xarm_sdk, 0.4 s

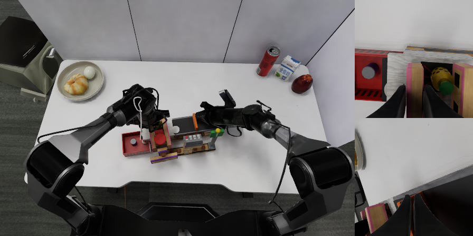R 355 -58 118, 30 70 -64, -26 -59 -77, 0. L 306 119 134, 8 2 -100, 26 -97 0, 16. Camera 2 0 859, 42 3 -91, 4 -100 -1
right.set_servo_cartesian([355.4, -57.9, 117.6, -129.9, 0.3, -23.6])
right.set_gripper_position(0)
left.set_servo_cartesian([305.9, 118.7, 134.2, -179.9, -5.0, 15.1])
left.set_gripper_position(133)

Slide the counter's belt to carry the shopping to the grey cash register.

right.set_servo_cartesian([355.3, -57.9, 117.6, -129.9, 0.4, -23.6])
right.set_gripper_position(5)
left.set_servo_cartesian([306.2, 120.7, 140.1, -180.0, -5.6, 15.7])
left.set_gripper_position(112)
